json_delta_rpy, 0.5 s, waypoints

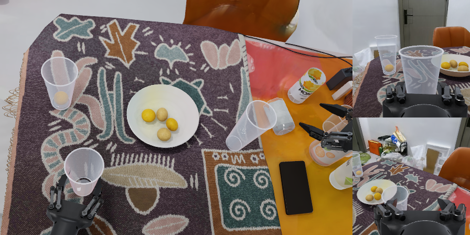R 489 -321 231, 71 50 -50, 57 -82 1, 88. L 418 181 73, 92 -30 -25, -31 -95 0, 64. Camera 153 212 865, 44 -28 -85, -12 -96 25

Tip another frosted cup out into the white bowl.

{"right": {"rotation": {"roll": 0.0, "pitch": 0.0, "yaw": 0.1}, "grip": 1.00}, "left": {"position": {"x": 0.7, "y": -2.6, "z": -4.1}, "rotation": {"roll": -0.1, "pitch": -0.1, "yaw": -0.1}, "grip": 1.00}}
